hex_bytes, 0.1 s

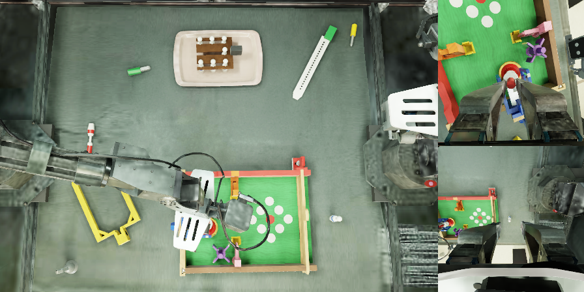R 292 520 117, 0 100 -1, 100 0 0, 29. L -15 759 -19, 24 93 -27, -23 -22 -95, 11. Camera 858, 2 98 18, 100 -2 0

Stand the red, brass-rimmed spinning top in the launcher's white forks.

80080080080080080067E7FD7FC803800800800FFF
